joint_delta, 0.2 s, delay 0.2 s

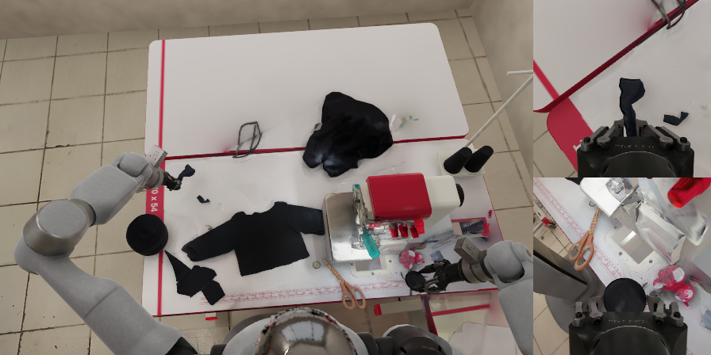R joints -139 26 82 109 22 -30 -72, 189 -410 88, 2 46 -89, 73 -61 -31, 65. L joints 139 47 -55 -77 -98 23 20, 580 314 60, 27 -22 -94, -63 -77 0, 19. Camera 40 39 1326, 39 -2 -92, -8 -100 -1

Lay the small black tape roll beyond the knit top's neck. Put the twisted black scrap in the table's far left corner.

R458474453676621391695459 L574488498623469484529481
